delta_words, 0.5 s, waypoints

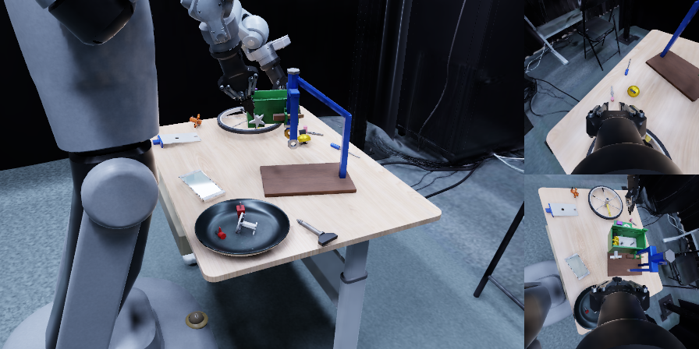R -24 404 993, 29 93 23, 95 -31 7, 0. L 111 562 1398, 48 86 -19, -47 6 -88, 31. Camera 628, 0 49 87, 100 1 0

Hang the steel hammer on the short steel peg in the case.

R right 0 tipaway 0 L right 5 down 6 away 2 tipnear 3 ccw 3 tipleft 2 open 1
